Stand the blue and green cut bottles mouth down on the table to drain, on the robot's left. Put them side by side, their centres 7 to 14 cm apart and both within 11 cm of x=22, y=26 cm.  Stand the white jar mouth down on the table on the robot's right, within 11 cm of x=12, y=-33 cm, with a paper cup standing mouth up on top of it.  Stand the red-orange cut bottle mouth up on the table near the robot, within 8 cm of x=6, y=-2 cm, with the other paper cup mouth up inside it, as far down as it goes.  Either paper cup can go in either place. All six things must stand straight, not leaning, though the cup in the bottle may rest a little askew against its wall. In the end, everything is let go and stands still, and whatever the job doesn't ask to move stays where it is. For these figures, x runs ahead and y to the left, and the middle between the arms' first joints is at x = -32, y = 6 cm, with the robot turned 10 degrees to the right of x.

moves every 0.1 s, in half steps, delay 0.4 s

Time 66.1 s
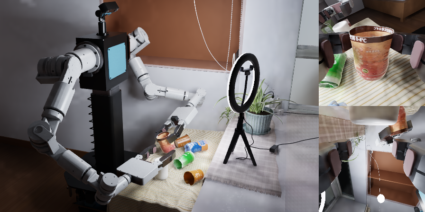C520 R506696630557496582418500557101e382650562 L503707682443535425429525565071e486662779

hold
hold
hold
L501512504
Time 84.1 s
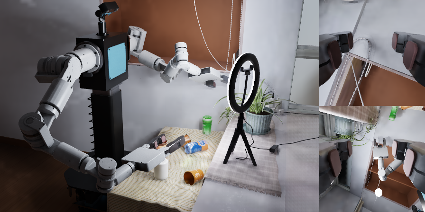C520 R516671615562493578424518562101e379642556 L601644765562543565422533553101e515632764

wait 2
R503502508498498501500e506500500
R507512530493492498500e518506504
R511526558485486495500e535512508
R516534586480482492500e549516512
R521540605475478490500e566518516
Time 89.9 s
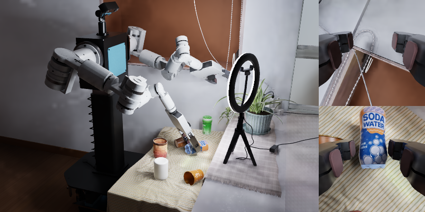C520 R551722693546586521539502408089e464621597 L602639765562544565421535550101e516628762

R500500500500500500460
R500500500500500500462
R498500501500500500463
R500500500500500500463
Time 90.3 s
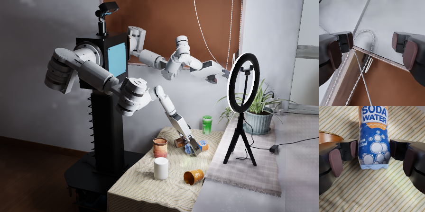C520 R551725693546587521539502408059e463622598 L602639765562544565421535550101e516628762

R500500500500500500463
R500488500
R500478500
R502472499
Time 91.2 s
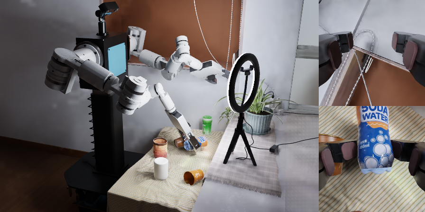C520 R550721694545587521540502408047e464620598 L602639765562544565421535550101e516628762

R502472499
R502470499
R500470500
R500482500
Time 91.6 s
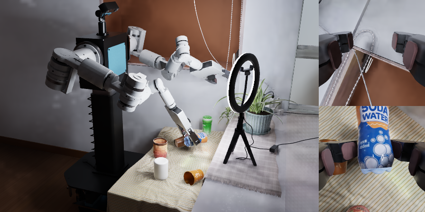C520 R550715694545586521540502408047e465617597 L602639765562544565421535550101e516628762

R502496499
hold
hold
R502498506503504501490e501502504
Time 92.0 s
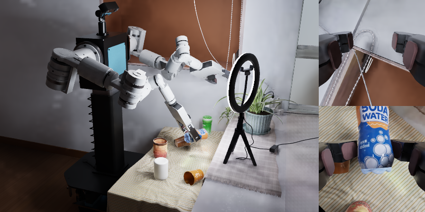C520 R550710694545586521540502408047e466614597 L602639765562544565421535550101e516628762

R508494523512512504490e500512511
R517490547525524510490e498524518
R524486566536536517490e498534529
R530480581546544521490e496544536
R534476588555552529490e491552539
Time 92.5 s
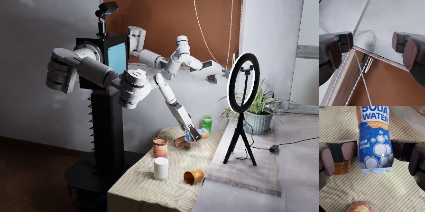C520 R551709694546586522537504407047e466614597 L602639765562544565421535550101e516628762

R539476588562560535490e489556547
R542476587566566542490e488558554
R543482578569568549490e483558559
R544486569569570556490e482556562
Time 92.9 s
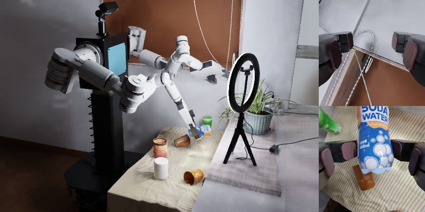C520 R557705708542584534506535406047e466622603 L602639765562544565421535550101e516628762

R543494559570570562490e478552563
R539502548568566563490e477548560
R535514536566562563490e473544555
R527522528561558563490e474540552
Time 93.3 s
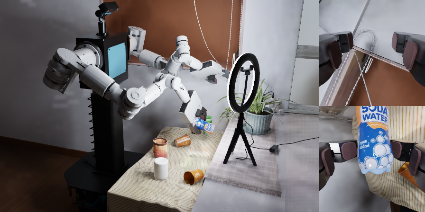C520 R566701725538575554449566445047e463634614 L602639765562544565421535550101e516628762

R520528520556552558490e475534548
R514530514547544553490e478528540
R508530510538536546490e483520534
R507522508529526532490e487514524
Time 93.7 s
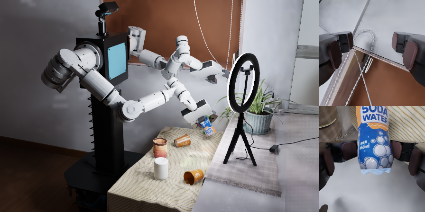C520 R574702734537561570410543511047e458643626 L602639765562544565421535550101e516628762

R502516506517514517490e492508514
R501506502507504506490e498502505
hold
hold
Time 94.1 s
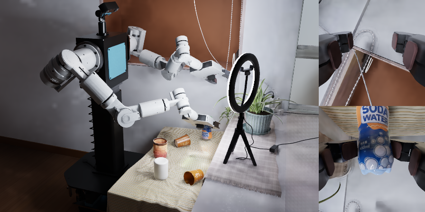C520 R577707737540552576411503545047e454648633 L602639765562544565421535550101e516628762

hold
hold
R501512502497500503490
R501524504496500506490
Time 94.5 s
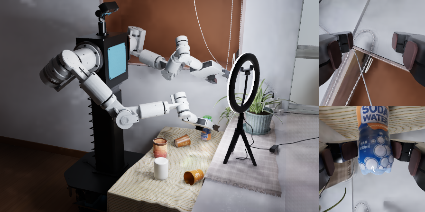C520 R577710738540549577414492550047e453649635 L602639765562544565421535550101e516628762

R500526506
R499518504499500503490e511488494
R501508502499500503540e508490486
R501502497498500501540
R499502498500502500540
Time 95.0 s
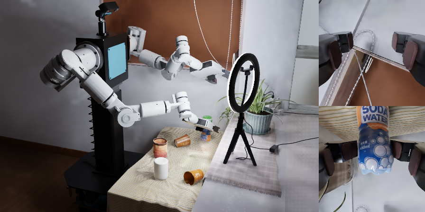C520 R577713738539551577414491550047e455647636 L602639765562544565421535550101e516628762

R500500500500500500525
R498502501500500500526e503496497
R500500500500500500508
hold
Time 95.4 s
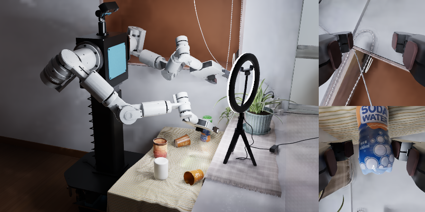C520 R577714740539552576414491550079e456646636 L602639765562544565421535550101e516628762

hold
R495494491
R491486482
R491484480
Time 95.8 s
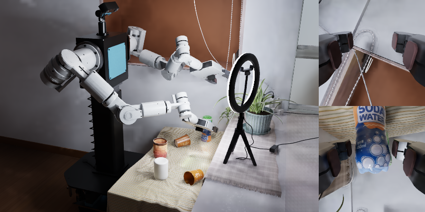C520 R577714740539551577414490550101e456646635 L602639765562544565421535550101e516628762

R488486479
R488486479e493508462
R490486478e494504462
R487488477
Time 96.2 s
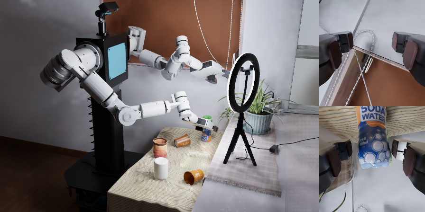C520 R577711737539551576414491550101e455647632 L602639765562544565421535550101e516628762

R490484478
R490486478
R490486478
R492488484
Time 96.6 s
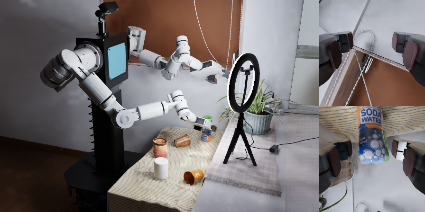C520 R574709734539552576414490550101e453649626 L602639765562544565421535550101e516628762

R497496492
hold
hold
hold
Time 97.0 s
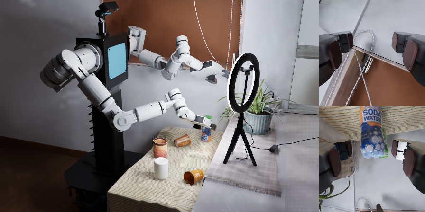C520 R572705729539551576414491550101e451651622 L602639765562544565421535550101e516628762

R499502481496500501500e505494483
R495506429486500503500e511474438
R490514357473502508500e517446383
R481524285460506513500e517412343
R467528224454514519500e502380320
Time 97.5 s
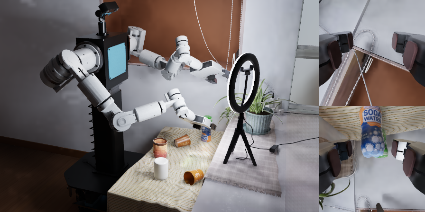C520 R572704729539551576414491550101e451651621 L602639765562544565421535550101e516628762

R447524181453524524500e478358318
R469510298471516513500e479412397
R456504303473520514500e468414412
R419502257472532523500e446388394
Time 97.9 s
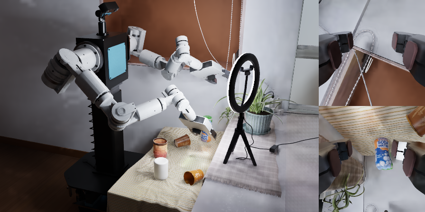C520 R569708702536567565416493554101e453641599 L602639765562544565421535550101e516628762

R421494250473534520500e436392400
R445492350485522512500e456434444
R479496442493508505500e480474480
R495498487
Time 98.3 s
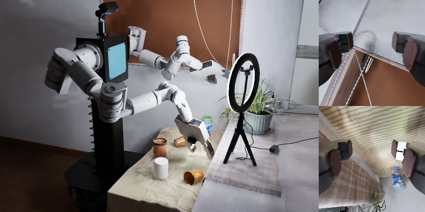C520 R558711654533585542425496566101e449619572 L602639765562544565421535550101e516628762

hold
hold
hold
R500512500499498498500
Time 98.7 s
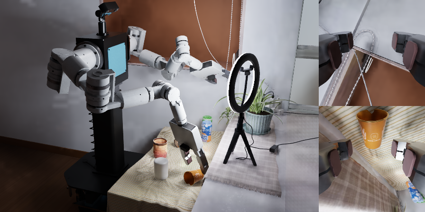C520 R547710617529592524439499579101e440604558 L602639765562544565421535550101e516628762

R498524501
R496530501502496499500
R496530501
R496530499
R497528499
R497528497
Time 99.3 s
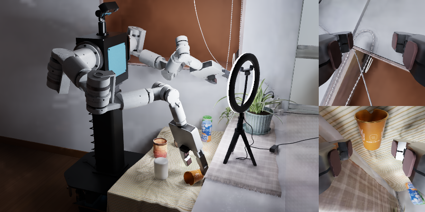C520 R546713618530592525437499578101e439605558 L602639765562544565421535550101e516628762

R497524497
R495522498
R497520499
R497518499
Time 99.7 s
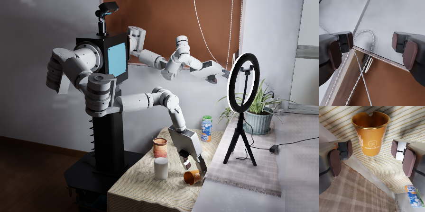C520 R546719618529592526436499577101e438608559 L602639765562544565421535550101e516628762

R497516499
R497516499
R497512499
R498506501498500501460
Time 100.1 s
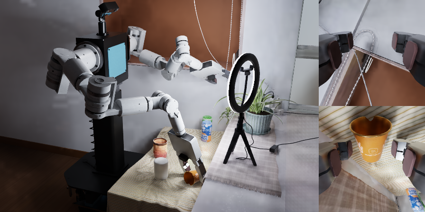C520 R545723617529592525437499577101e438610559 L602639765562544565421535550101e516628762

R500500500498500501460
R501500502500500500460
R500500500500500500460
R500500500500500500464
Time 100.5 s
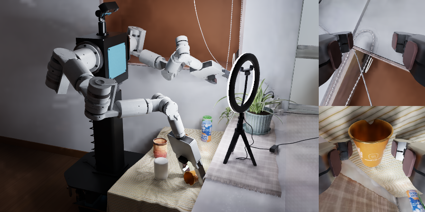C520 R545726617529592525437499577101e438611559 L602639765562544565421535550101e516628762

R502500499500500500474
R500500500500500500473
R500500500500500500473
R501488502
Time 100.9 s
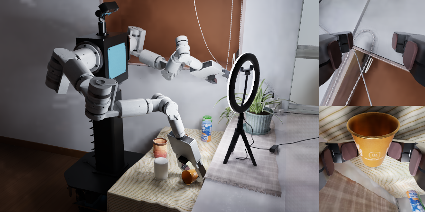C520 R545726617529592525437499577036e438611559 L602639765562544565421535550101e516628762

R503476501
R505470502
R505472502
R503482501
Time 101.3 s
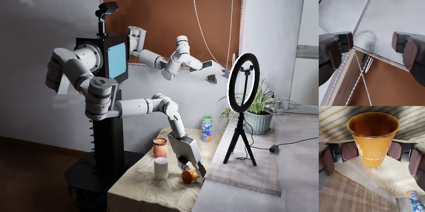C520 R545726617529592525437499577037e438611559 L602639765562544565421535550101e516628762

R500492500
R500498500512540510490
R500500500525580523490
R500500500528588524490
